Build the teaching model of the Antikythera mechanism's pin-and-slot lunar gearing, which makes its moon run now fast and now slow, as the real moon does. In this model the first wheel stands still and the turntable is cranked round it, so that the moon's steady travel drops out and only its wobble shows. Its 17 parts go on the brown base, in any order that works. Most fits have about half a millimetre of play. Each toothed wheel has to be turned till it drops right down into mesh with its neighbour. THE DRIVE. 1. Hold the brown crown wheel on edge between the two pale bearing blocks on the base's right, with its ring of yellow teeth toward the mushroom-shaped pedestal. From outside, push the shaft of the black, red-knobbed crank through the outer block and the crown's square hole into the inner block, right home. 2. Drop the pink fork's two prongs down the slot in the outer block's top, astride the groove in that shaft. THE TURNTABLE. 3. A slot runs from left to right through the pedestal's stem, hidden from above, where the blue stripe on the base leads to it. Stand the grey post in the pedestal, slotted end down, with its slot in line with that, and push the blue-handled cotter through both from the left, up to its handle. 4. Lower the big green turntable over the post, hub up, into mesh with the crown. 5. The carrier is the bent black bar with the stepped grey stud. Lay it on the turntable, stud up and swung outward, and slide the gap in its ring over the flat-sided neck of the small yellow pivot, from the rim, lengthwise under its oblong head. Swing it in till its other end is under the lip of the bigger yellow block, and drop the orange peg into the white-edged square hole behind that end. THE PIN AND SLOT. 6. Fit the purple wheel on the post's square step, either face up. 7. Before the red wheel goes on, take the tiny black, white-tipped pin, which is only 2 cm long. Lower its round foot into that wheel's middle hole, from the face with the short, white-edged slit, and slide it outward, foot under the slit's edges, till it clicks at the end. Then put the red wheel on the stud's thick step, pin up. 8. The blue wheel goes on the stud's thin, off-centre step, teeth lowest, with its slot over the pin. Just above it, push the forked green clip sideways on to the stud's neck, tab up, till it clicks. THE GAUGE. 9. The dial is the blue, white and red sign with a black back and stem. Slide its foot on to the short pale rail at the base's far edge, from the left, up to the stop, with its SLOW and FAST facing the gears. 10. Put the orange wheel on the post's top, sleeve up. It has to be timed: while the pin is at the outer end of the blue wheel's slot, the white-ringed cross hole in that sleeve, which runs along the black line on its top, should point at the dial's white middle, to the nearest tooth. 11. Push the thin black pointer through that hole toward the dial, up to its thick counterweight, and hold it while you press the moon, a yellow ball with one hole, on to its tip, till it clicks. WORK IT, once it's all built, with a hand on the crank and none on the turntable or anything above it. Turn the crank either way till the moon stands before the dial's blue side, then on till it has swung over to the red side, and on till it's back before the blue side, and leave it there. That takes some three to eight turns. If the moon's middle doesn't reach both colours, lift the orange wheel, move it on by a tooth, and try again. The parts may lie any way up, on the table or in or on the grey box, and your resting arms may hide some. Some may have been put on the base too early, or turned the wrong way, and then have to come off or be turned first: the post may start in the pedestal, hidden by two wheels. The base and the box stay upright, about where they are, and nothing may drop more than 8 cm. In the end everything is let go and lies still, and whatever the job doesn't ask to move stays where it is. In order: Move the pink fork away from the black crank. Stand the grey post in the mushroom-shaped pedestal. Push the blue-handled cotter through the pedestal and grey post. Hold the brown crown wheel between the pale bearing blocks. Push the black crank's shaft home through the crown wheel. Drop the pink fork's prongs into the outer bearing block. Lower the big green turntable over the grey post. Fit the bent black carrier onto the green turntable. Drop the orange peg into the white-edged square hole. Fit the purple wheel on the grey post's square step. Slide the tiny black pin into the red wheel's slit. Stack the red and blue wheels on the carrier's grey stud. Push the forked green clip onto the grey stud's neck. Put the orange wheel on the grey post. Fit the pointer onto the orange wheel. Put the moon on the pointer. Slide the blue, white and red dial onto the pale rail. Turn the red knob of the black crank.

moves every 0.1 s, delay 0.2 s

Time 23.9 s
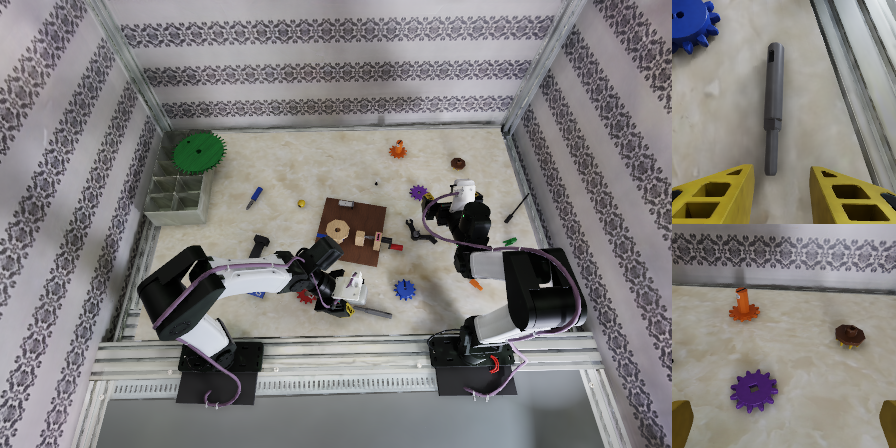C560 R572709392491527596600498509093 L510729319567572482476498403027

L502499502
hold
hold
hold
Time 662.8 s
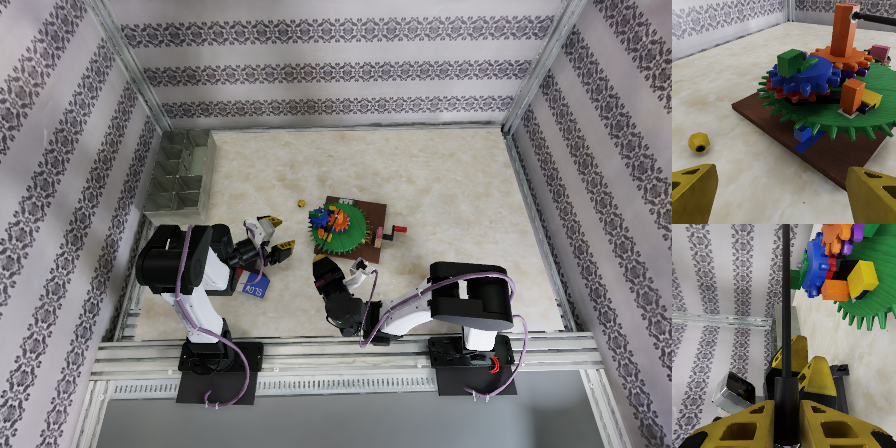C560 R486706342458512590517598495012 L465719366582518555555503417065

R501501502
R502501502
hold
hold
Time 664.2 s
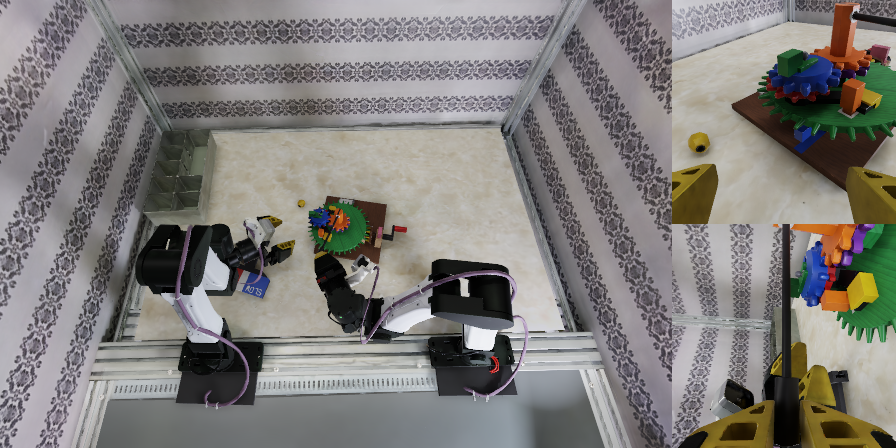C560 R487706344458513590517598494012 L465719366582518555555503417065

R501499502
hold
hold
hold
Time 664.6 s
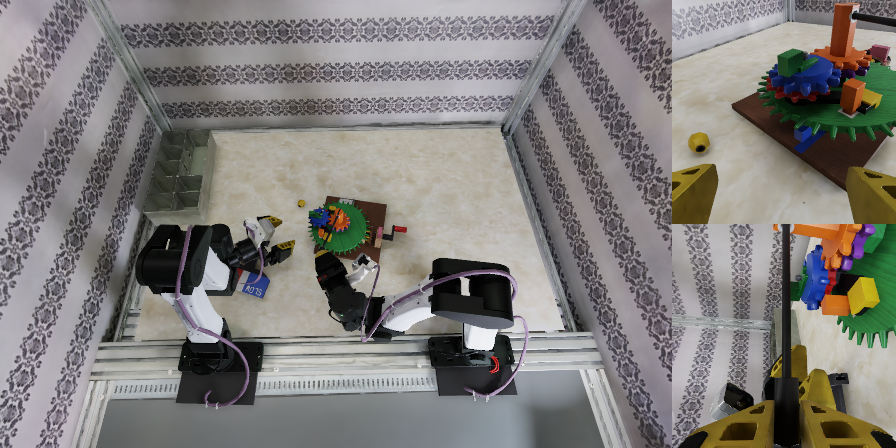C560 R487706345458513590517598494012 L465719366582518555555503417065

R500499502
R501499503
R502500504
R502500505
R502500506
R502500506
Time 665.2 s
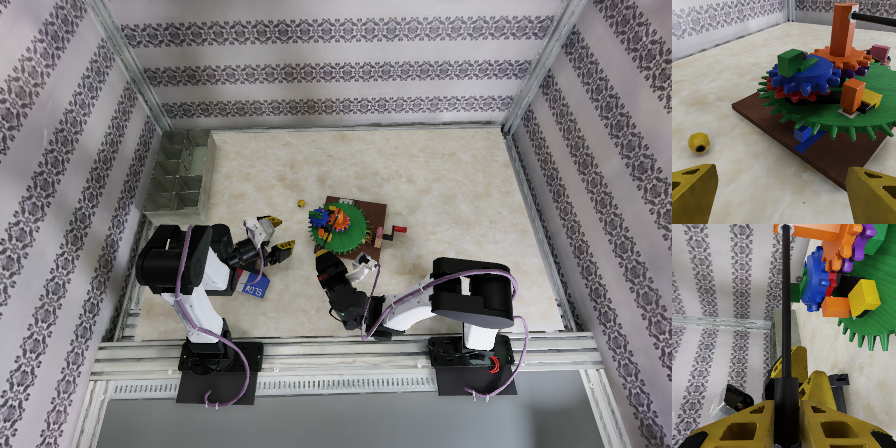C560 R488706346457512590517598494012 L465719366582518555555503417065

R502500506
R503500506
R503500506
R503500506
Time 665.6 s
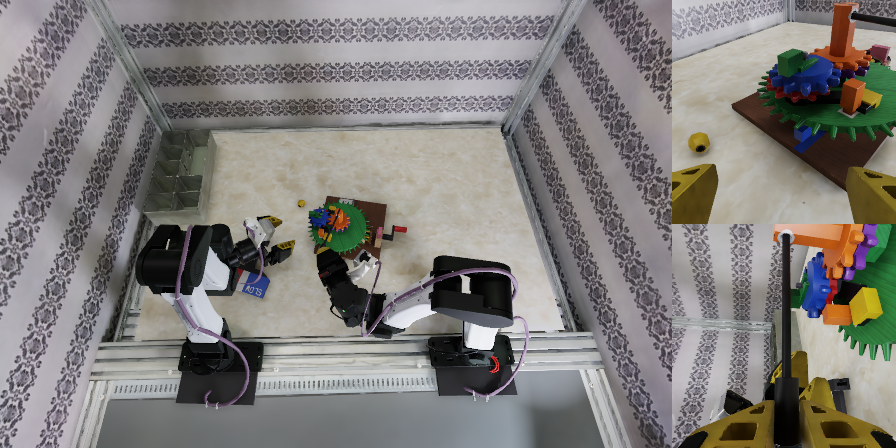C560 R488706347457512590517598494012 L465719366582518555555503417065

R502500505
R501500503
hold
hold
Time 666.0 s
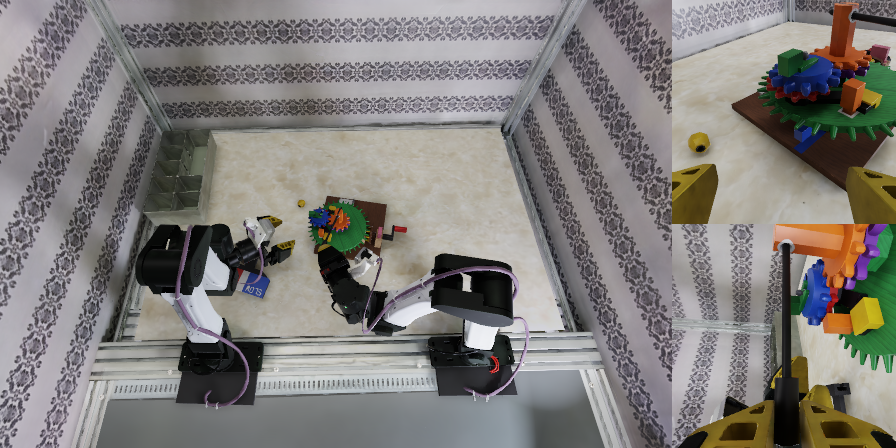C560 R489706349457512590517598494012 L465719366582518555555503417065

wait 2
R501500503
R502500505
R504500509
R505500511
R506500513
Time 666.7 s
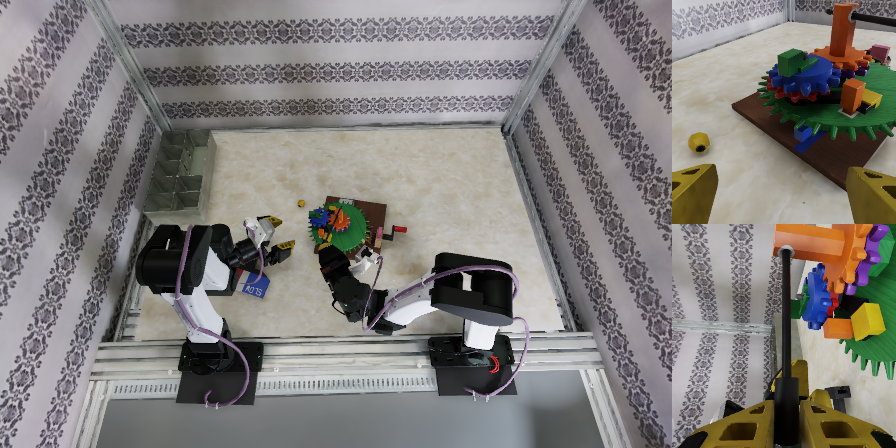C560 R490706351457512590517598494012 L465719366582518555555503417065

R506500513
R504500510
R503500508
R502500507
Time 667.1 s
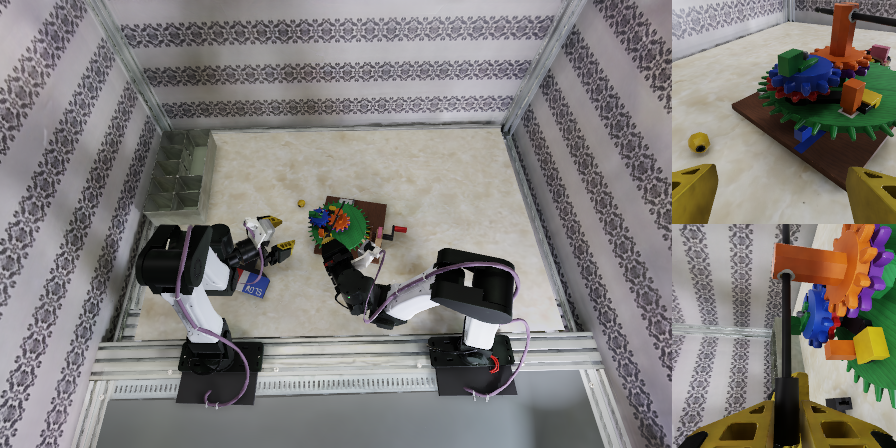C560 R491706355458512590517598494012 L465719366582518555555503417065

R503500507
R502500505
R502500505
R502500506
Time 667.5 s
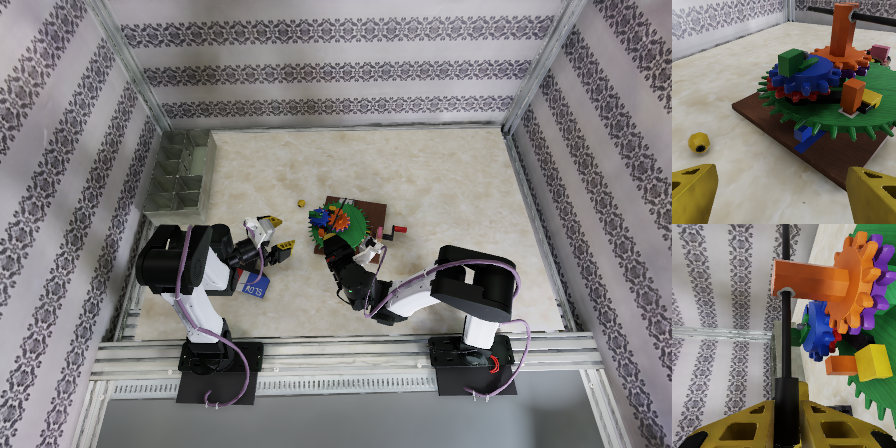C560 R492706357458512590517598494012 L465719366582518555555503417065

R502500506
R501500503
hold
hold
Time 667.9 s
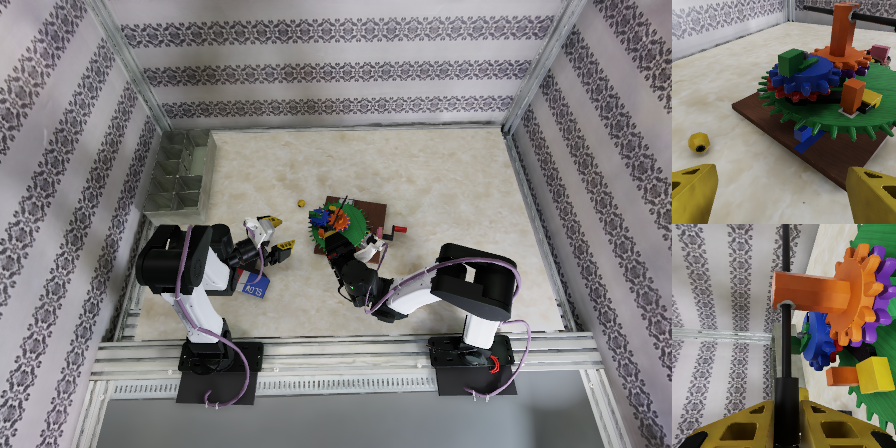C560 R493706358458513590517598494012 L465719366582518555555503417065

hold
R501500502 L500502515494497501475
R502500504 L499505530487493503475
R502500504 L499504532487493503487
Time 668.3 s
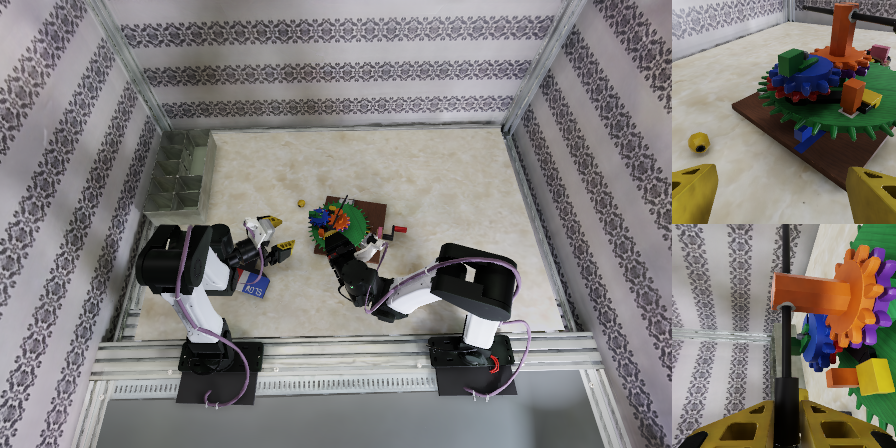C560 R493706358458513590517598494012 L465719367582519555555502417053

R502500505 L500497534487492504500
R502500506 L503495532485492504500
R503500507 L504489537484492504500
R502500505 L502491527487493503500
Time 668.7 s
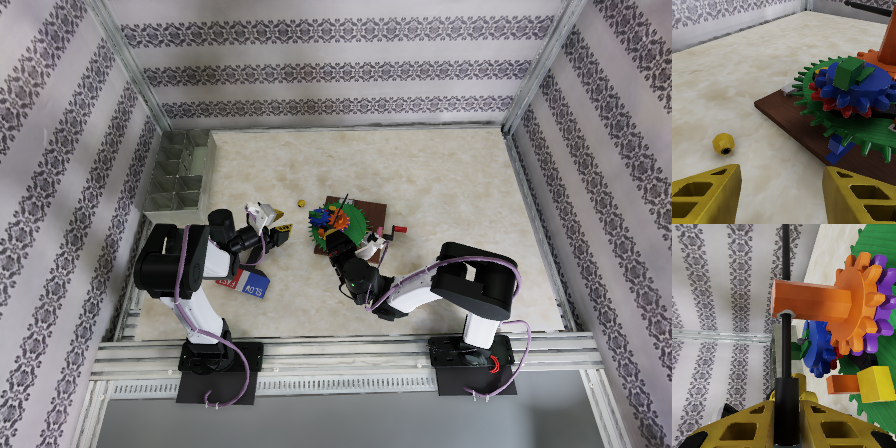C560 R493706360458513590517598494012 L465718378577527558561497421040

R501500504 L501488521485493504500
R502500505 L503484518483492506500
R502500506 L505471523483492507500
R502500505 L503475517488493505500
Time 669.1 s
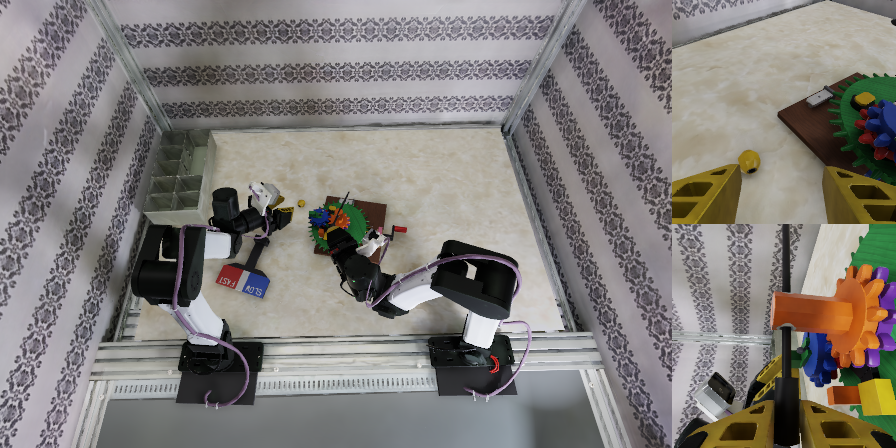C560 R494706362458513590517598494012 L465711389572537559566490426040

R502500505 L501477509486492506500
R502500506 L501480504482490508500
R502500506 L502474505484491508500
R503500507 L502473504486490510500
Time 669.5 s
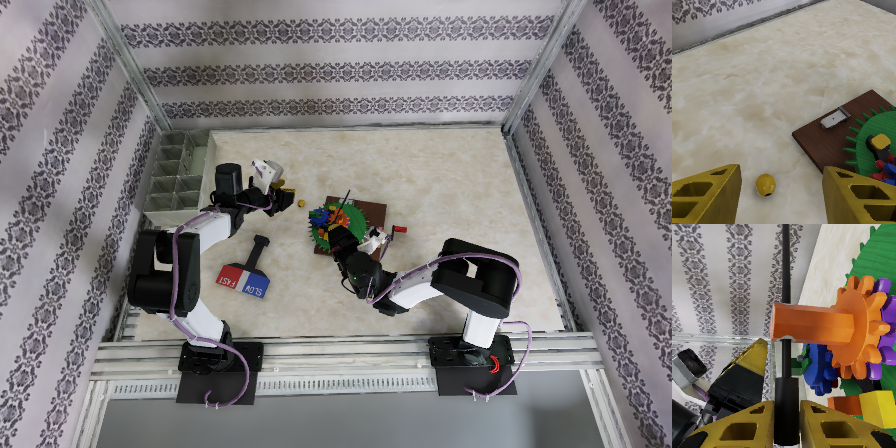C560 R495706363458513590517598494012 L466705394566546559571487431040

R503500507 L499484499483488513500
R503500507 L499508498481487516500
R502500506 L498526500481487517500
R500500504 L495547500481488517500
